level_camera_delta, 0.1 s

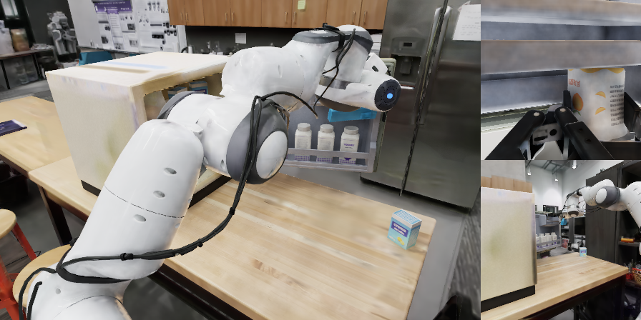R 278 217 1010, -11 8 99, -99 -2 -11, 50. Camera 622, -2 44 90, 100 4 0

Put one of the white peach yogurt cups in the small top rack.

R501514499502500499460
